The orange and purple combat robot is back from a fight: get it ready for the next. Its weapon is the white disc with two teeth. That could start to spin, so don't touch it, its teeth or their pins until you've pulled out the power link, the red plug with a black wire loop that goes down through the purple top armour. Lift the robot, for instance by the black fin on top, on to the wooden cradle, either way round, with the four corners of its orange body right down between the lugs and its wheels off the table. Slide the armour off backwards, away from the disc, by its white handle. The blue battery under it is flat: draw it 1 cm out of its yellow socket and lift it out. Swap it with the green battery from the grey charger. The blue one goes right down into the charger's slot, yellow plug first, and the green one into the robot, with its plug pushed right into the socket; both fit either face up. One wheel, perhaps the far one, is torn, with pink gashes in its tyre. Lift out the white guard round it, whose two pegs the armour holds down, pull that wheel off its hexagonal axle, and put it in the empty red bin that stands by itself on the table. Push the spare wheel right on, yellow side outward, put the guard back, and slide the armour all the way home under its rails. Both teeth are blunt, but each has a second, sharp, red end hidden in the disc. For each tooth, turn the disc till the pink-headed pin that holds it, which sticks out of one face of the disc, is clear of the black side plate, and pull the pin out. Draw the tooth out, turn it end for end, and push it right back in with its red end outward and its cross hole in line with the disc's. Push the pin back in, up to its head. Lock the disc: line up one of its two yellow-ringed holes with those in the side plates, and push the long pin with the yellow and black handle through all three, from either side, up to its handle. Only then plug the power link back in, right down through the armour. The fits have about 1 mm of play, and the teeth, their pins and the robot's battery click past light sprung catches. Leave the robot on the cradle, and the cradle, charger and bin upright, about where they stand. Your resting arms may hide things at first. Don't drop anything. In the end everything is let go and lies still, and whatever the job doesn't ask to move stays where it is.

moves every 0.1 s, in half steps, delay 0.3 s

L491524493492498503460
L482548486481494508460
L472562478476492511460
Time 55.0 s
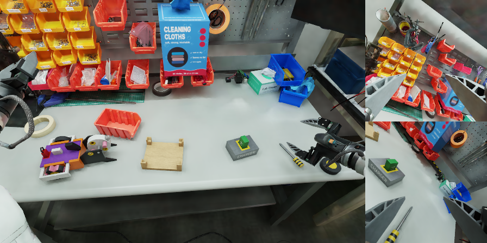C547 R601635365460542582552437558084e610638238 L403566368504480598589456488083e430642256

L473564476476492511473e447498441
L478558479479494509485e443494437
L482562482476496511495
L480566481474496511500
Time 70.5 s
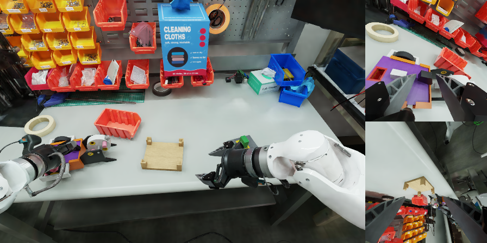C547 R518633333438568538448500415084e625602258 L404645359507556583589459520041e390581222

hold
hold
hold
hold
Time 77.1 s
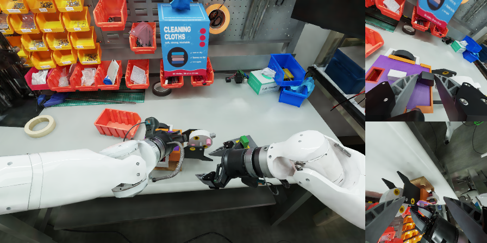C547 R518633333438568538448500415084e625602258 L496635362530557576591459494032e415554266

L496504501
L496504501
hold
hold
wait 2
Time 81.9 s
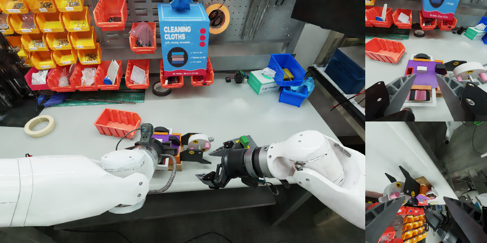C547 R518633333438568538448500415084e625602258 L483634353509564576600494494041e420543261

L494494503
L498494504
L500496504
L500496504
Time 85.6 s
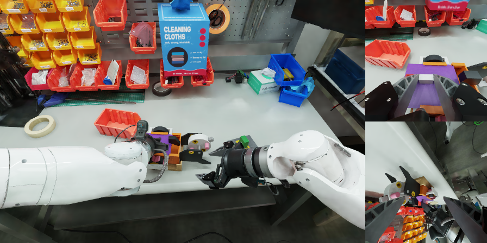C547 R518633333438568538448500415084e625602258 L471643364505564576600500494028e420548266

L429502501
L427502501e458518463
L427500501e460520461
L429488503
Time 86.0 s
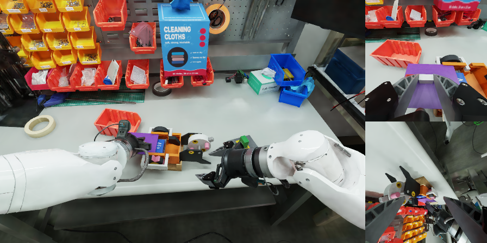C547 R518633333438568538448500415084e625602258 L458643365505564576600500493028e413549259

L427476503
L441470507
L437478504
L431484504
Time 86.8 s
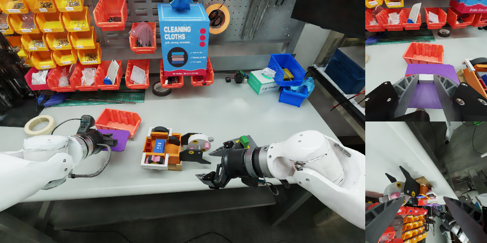C547 R518633333438568538448500415084e625602258 L431639365505565576600500494028e402553245

L425510503e479530477
L423516501e480532479
L427518501
L429524501
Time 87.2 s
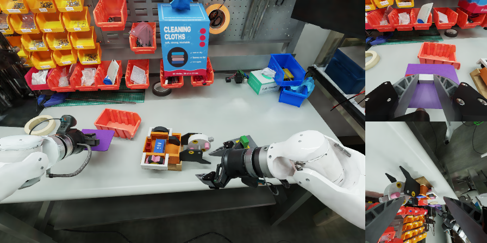C547 R518633333438568538448500415084e625602258 L417640366504565576600501494028e399557240

L430532499
L432538498
L450544500
L468544500
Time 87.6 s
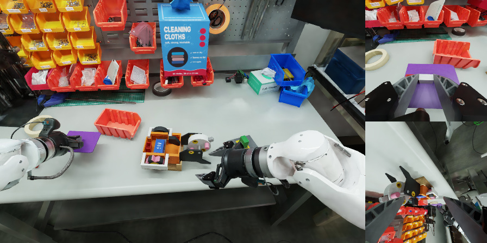C547 R518633333438568538448500415084e625602258 L403645366505564576600500494028e396561239

L480540498
L486528500
L494522501
L498520502
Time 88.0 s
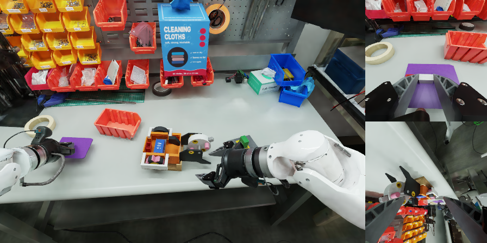C547 R518633333438568538448500415084e625602258 L396654365504565576600500495028e396564241

L500516502
L500514502
L502510502
L502510502
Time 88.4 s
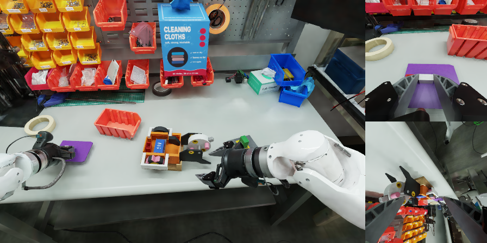C547 R518633333438568538448500415084e625602258 L394658365504565576600500495028e396566243

L502510502
L500510502
L500504502
hold
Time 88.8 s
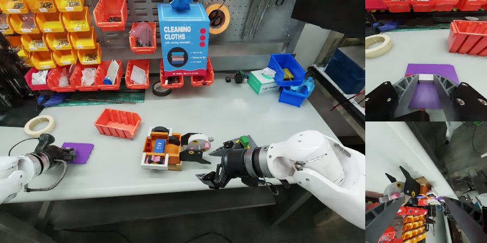C547 R518633333438568538448500415084e625602258 L395661365504565576600500494028e396567244

Le497508496
Le497508496
hold
hold
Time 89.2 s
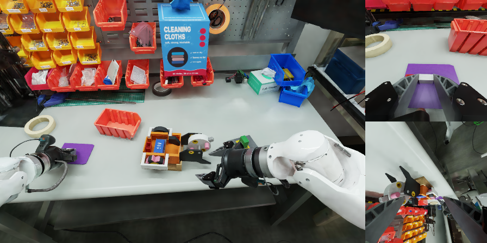C547 R518633333438568538448500415084e625602258 L395662366504565576600500494028e396567244

hold
L500500500502500500519
L500500500502500500519
L502502500500500500516
hold
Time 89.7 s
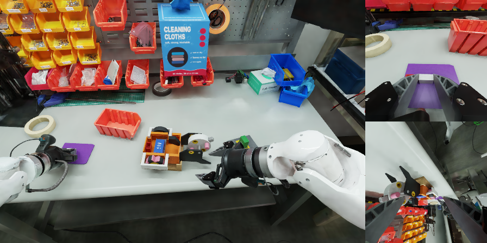C547 R518633333438568538448500415084e625602258 L394661366504564577600500495029e396568244

hold
hold
hold
L501480478
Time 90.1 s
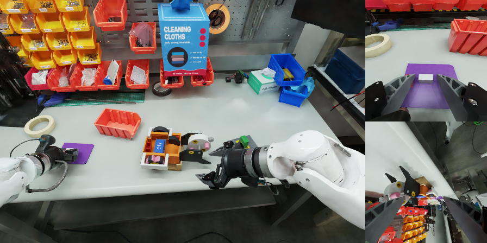C547 R518633333438568538448500415084e625602258 L395662366504564577600500495045e395568241

L499462456
L522450450498500498500
L548448455494500497500
L568456474492502499500
L572468489494502499500
L576474491492502501500e505486505
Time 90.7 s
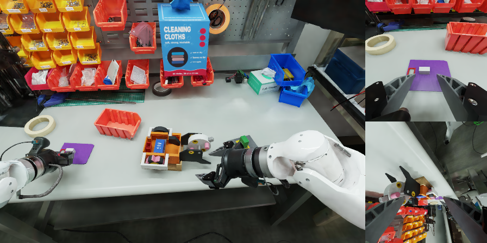C547 R518633333438568538448500415084e625602258 L398654356504567574600500495045e393568233

L553480494
L555482499496502500500
L561486493492500499500
L575480493492502501500
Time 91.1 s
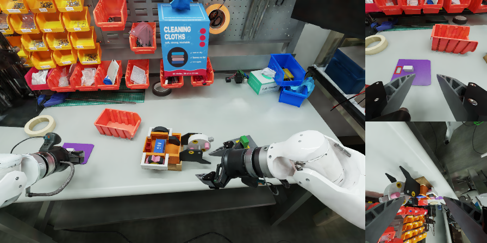C547 R518633333438568538448500415084e625602258 L411648354504570571600500494045e394565231

L551486496
L553490496494502501500
L563488496492500499500
L577482497492502501500
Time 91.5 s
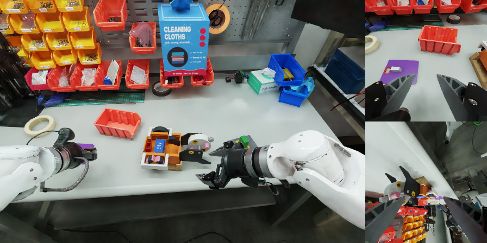C547 R518633333438568538448500415084e625602258 L423645353504574568600500494045e396560235

L551488498
L553488498494502501500
L561488497492500499500
L575482499492502501500
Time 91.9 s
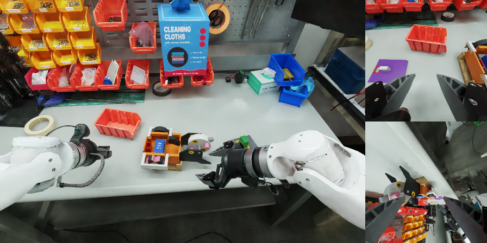C547 R518633333438568538448500415084e625602258 L435643352503577564600500494045e401554241

L551490498
L552488500496502501500e521486527
L561490497492500499500
L576484501492502499500
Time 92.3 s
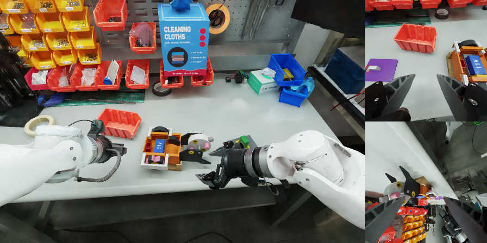C547 R518633333438568538448500415084e625602258 L446640352503580560600500494045e406548247

L548488502
L548488502496500501500
L559486499492498501500
L570482503492502501500
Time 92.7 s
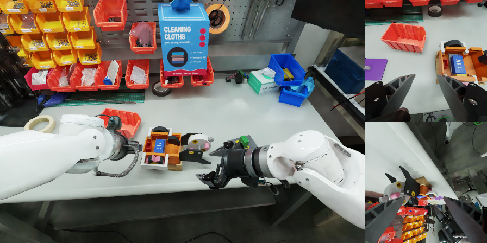C547 R518633333438568538448500415084e625602258 L458638351504583556600500494045e413544253

L548486504
L538490503498500500500
L536492500496498500500e511508522
L534492502e507512523
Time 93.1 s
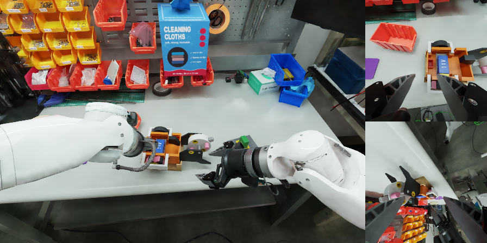C547 R518633333438568538448500415084e625602258 L469636351503586551600500494045e420541259

L532492502496500500500
L524494501
L516494502e499510510
L512496501e493516511
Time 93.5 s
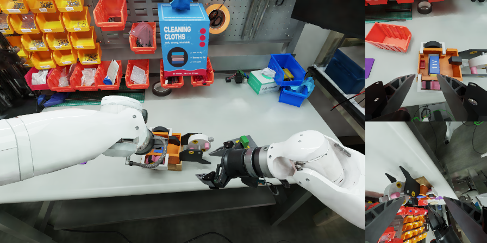C547 R518633333438568538448500415084e625602258 L476635351502587549600500495045e422542262

L514496502498500498500
L516496502
L514496500
L510496499e495516511
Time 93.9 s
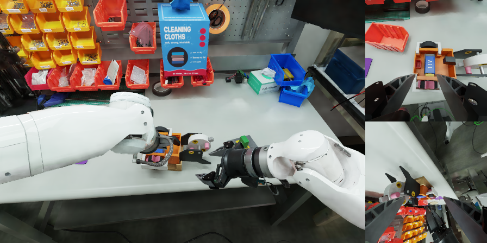C547 R518633333438568538448500415084e625602258 L479634351502588548600500494045e423543264

L504498502e491518509
L504500502
hold
hold
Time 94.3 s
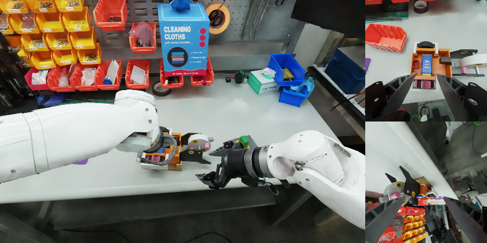C547 R518633333438568538448500415084e625602258 L481634350502588548600501494045e424544266

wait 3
L499518510498500500493
L500536520498502500493
L499548522
L498544518e499536526
L498536514e495536524
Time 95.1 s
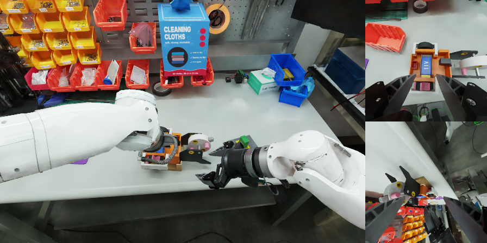C547 R518633333438568538448500415084e625602258 L481637353503588547600500494039e423547268

L501520506
L501514506
L501514510
L501518508
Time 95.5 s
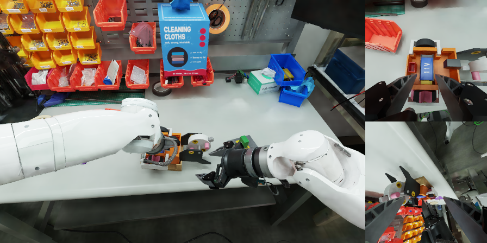C547 R518633333438568538448500415084e625602258 L481644355503588547600500493039e424552272

L501516506e497522512
L501512504e493522509
L502512502
L500512504
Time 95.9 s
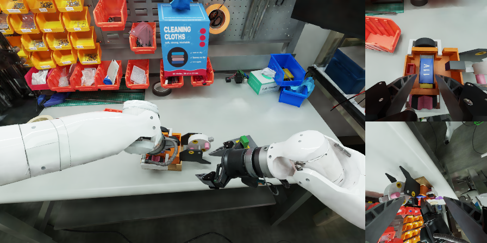C547 R518633333438568538448500415084e625602258 L481647357503588547600500494039e424554274

L499512506
L500508504498500500461
L500504500498500500461
L500502500500500500469
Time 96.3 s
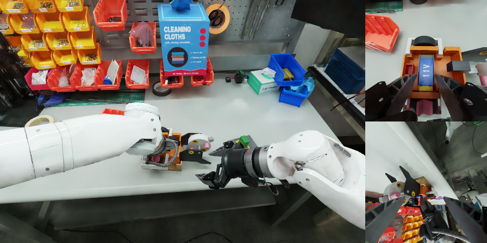C547 R518633333438568538448500415084e625602258 L481648358503588547600500494039e423556275

L500502500500500500469
L500502498500500500469
hold
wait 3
R509498509504498486464 L501502506
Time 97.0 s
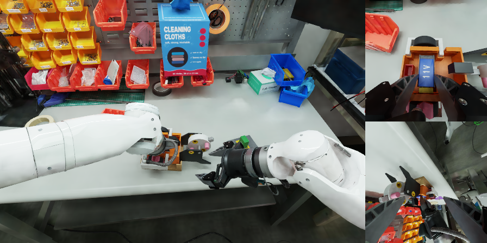C547 R518633333438568538448500415084e625601259 L481649358503588547600500494031e424557275

R520496519509494473464 L503500512
R525496523510494467477 L502500516
R532508522507494463495 L500500516
R537510525505494456500e480370534 L501500510
R541512529506492452500e468358534 L500500504e494514503
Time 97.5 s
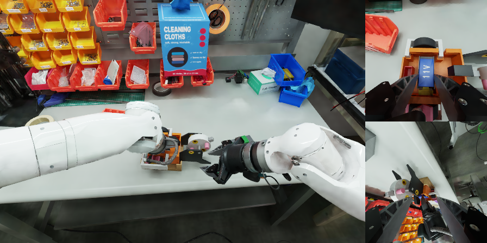C547 R520631336445573540451511413049e624593263 L482649360503588547600500494031e424557276

R550512534507492446500e456352531 L500480502e490506497
R558512537505494444500e444356527 L500460502
R554512537504494450500e439380523 L501442506
R541510529501492458500 L501434508
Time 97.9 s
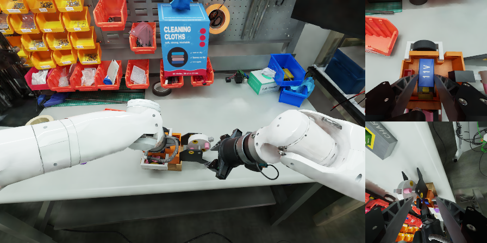C547 R523631340462583541461525411048e619575268 L481649361503589546600500493031e425557276

R531510524499490462500 L474446497500514500490
R529504526500490464500 L447456487496528501490
R520502519501494478500e447442504 L453474492498518502490
R516502516498496480500e442440499 L457486491498518500490
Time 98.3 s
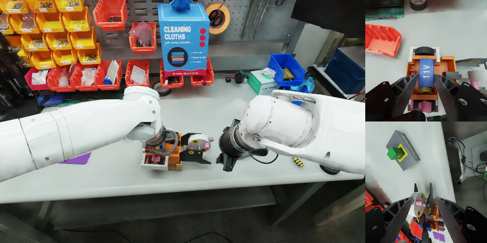C547 R532633346487591540477537410048e608554273 L481639360505589545599500488031e422555273

R526506519497494471500 L446496481496528501490
R520504517499494476500 L443496487498520502490
R520502517497494477500 L449500486498522500490
R522504519495492473500e411448499 L442502481496530500490
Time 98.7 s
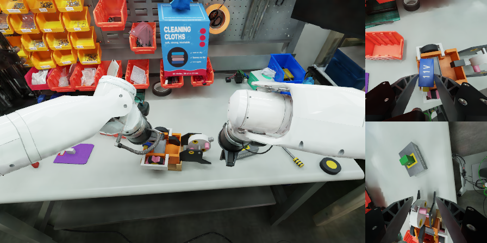C547 R535634349500592539487539409048e598544275 L471636357511591541596501473031e415556267

R518502520499494476500e412450495 L445504485498522498490e476498465
R526502519497496473500 L443504487500522500490
R524504519493494473500 L433504484498528502490
R518504518495494477500 L439506486498520500490e487490472
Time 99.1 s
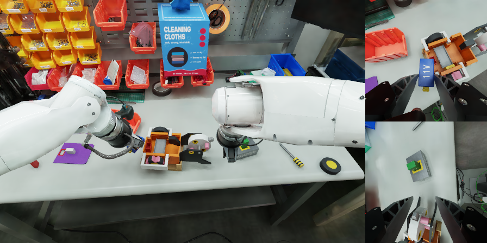C547 R539635353515591538500538408048e582536277 L459637353519592535588500453031e406561259

R518504516495494477500e423490505 L441504489500520500490
R522506519491494473500e413494505 L432508482500528500490
R522502519495496475500 L437508486500520500490
R520504519493494477500 L439510486500520498490e500486484
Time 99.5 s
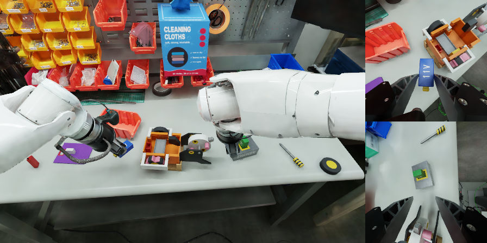C547 R542636356527590535509534406048e570533278 L450639349524592531579499439031e403560254

R520506517489492474500 L437510484502528498490e499488488
R518504516493494479500 L433510486500520502490
R518504518493496479500 L441512487500522498490
R522506519489496474500 L437514486502528496490
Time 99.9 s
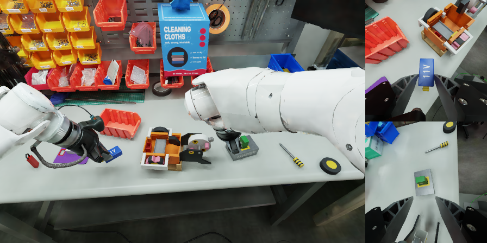C547 R547637359543585531520524405048e555534280 L437642345532592524563499422031e402559250

R516506516491496477500 L439518486502520498490
R516506518491496479500 L441518487502520496490
R518508518487494476500 L439522484503528494490
R514506516490496481500 L441522487502520498490
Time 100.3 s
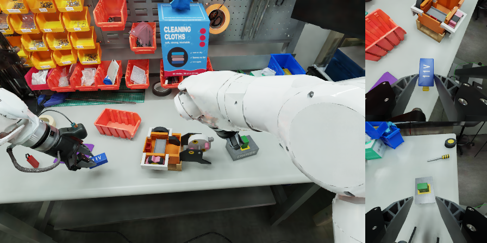C547 R551638362555579527526514404048e545540284 L426645341537591518548498413031e401561250

R511504511494498487500 L451528490502518498490
R509502509495498489500 L461530491504522497490
R507504507495498491500 L461532493502518496490
R503502504 L474518499502512498490
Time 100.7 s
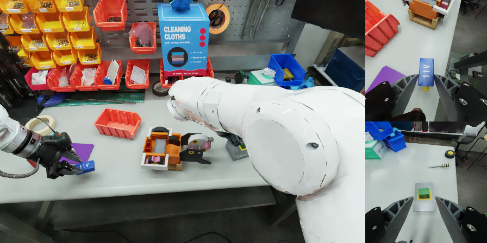C547 R553639365564573523530503405048e538546288 L417649338543589513531498405031e400565252

L488518503
L498520504
L500520504
L500516504
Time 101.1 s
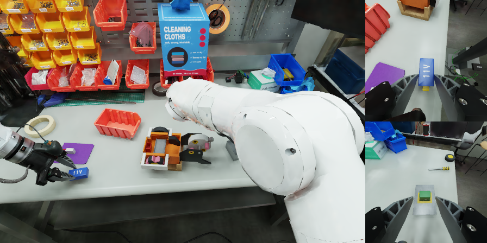C547 R554639366567571522531500405048e536548289 L411655336546589509522499402031e401568256

L499512506
L499506506e507494509
L499506506e507494509
L496510503
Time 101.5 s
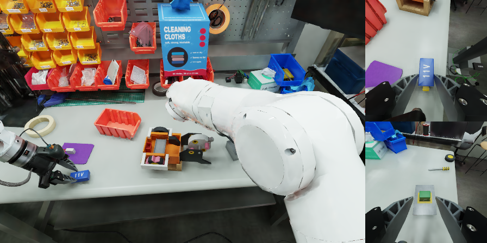C547 R554639366567571522531500405048e536548289 L411659336545589509522499402031e401570256

L498510504
L500506504
Re509502505 L500500504
Re509502505 L500498504
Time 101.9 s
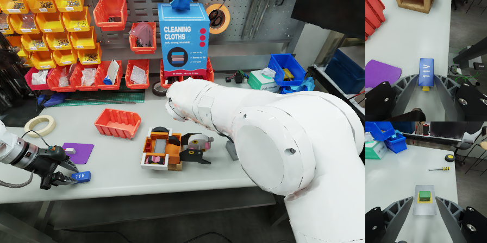C547 R554639366567571522531500405048e536548289 L411661336545589509522499402031e401569257

L500498504
L500498504
L500498504
L500498504
